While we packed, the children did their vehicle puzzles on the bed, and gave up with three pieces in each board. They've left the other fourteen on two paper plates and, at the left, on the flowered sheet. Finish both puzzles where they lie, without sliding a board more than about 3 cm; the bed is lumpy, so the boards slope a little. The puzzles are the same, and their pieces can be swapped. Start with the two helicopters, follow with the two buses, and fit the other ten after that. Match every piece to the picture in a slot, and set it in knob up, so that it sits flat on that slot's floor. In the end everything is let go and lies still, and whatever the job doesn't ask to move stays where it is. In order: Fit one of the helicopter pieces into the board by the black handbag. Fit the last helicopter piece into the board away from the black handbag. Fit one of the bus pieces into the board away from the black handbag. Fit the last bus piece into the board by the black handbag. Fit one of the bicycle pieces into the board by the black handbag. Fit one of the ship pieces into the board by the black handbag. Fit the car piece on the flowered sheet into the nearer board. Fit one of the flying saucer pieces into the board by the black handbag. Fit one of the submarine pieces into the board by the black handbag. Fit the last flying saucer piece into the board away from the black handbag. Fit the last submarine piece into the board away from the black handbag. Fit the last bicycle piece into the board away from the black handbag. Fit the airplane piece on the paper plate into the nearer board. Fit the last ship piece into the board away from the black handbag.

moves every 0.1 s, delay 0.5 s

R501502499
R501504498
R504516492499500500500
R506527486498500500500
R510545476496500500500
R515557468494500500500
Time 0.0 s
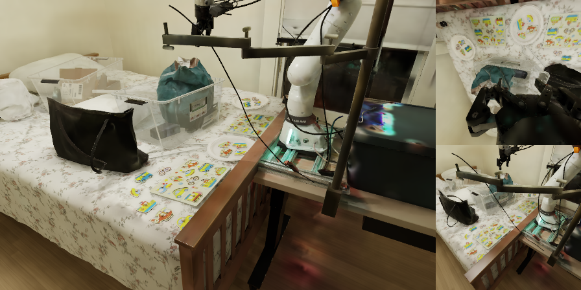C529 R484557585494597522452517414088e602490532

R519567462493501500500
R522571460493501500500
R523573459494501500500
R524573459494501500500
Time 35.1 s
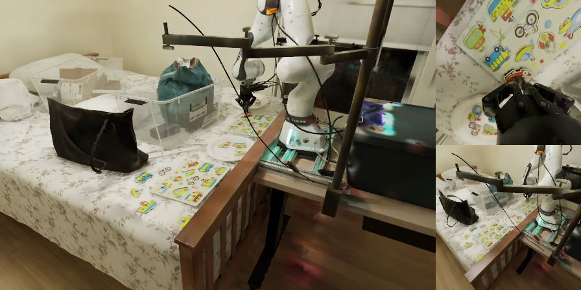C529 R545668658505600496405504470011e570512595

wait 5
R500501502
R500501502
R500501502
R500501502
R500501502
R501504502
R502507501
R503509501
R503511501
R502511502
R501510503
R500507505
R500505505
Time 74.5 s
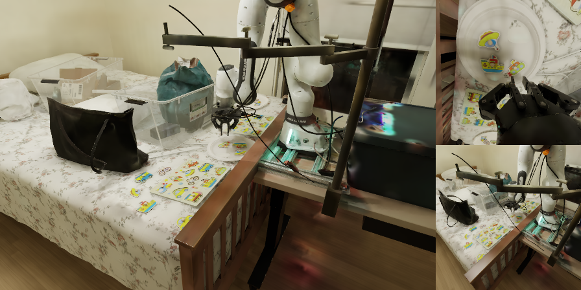C529 R509661565500599514400499505028e554498537

R442503437506496501500
R437504441506496501500
R433505444506496501500
R428505449506495501500
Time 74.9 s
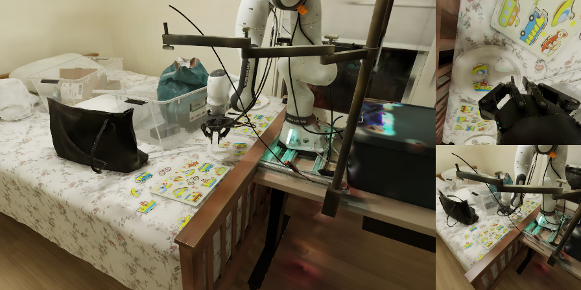C529 R496660541496599516400496498028e555500524

R424505454506495501500
R419506460506495501500
R415507465506495501500
R413509473505495501500
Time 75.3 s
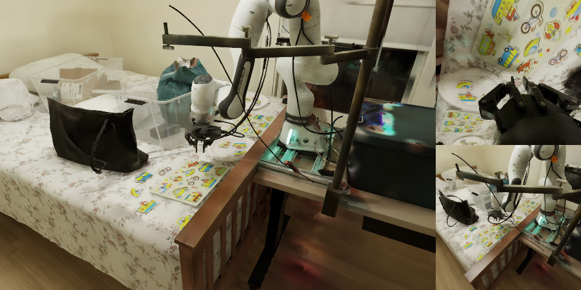C529 R479659521493598519401495490028e552505514

R412511479505495501500
R420513485504495501500
R429514489504495501500
R447515492503496500500
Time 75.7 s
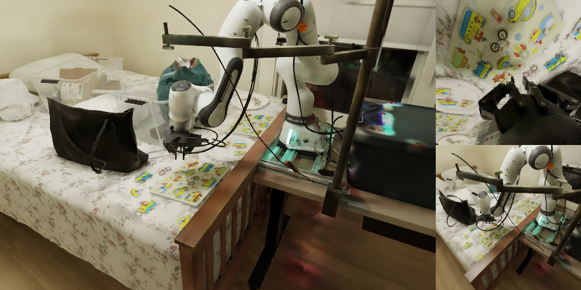C529 R458659506490597522402493483028e545514506

R462513493502497500500
R477510494
R487506495
R493502496
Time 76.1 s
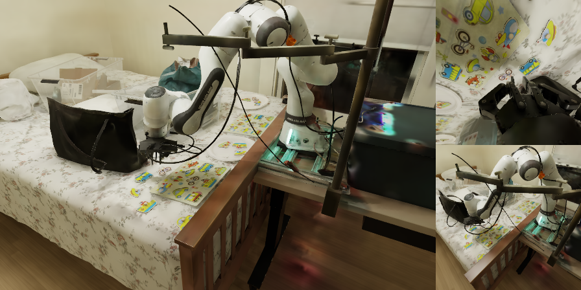C529 R434661500486596525403492478028e536526502

R496499497
R497498497
R498498498
R498498498
